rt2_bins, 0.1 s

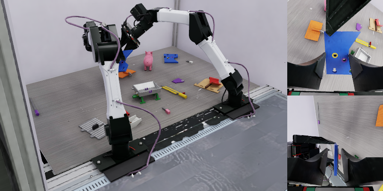R 494 -12 188, 30 74 -60, 3 -64 -77, 34. L 449 34 166, 22 -88 -42, -88 -37 30, 60. Camera -726 720 745, 71 -50 -50, -58 -82 0

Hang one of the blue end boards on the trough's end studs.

0 128 128 128 128 128 128 158 128 128 128 128 128 128 201
